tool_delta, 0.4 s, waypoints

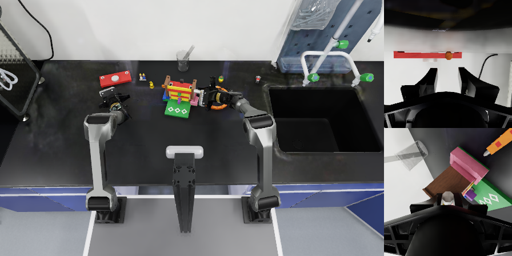R 56 930 744, -68 46 58, -12 70 -70, 19. L -408 997 779, -42 31 86, -90 1 -44, 34. Camera 1038, 2 87 50, 100 -2 0

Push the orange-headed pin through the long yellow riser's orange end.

R500500500500500500481 L525498528502501500501
